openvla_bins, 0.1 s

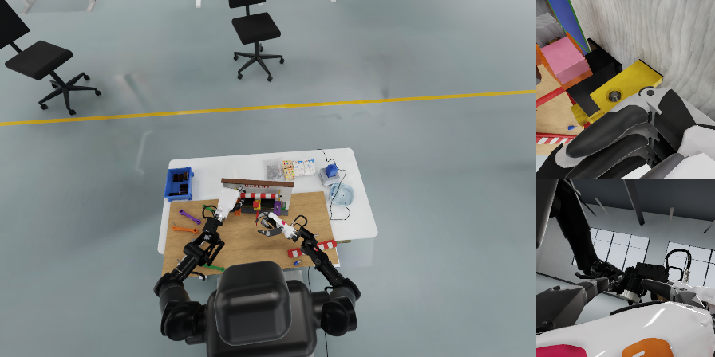R -45 202 1028, -84 14 -53, -30 -92 23, 33, tips -25 117 189, -27 170 196, -32 130 140, -50 131 137, -69 135 136. L -111 81 1161, 62 -7 78, 14 -97 -20, 25, tips 25 124 189, 26 170 195, 33 132 138, 50 134 137, 68 137 134. Camera 1314, 0 -49 -87

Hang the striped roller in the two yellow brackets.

128 128 128 128 128 128 99 128 128 128 128 128 128 128 128 128 128 128 128 128 128 128 126 127 128 128 128 128 0 128 128 128 128 128 128 128 128 128 128 128 128 128 128 128
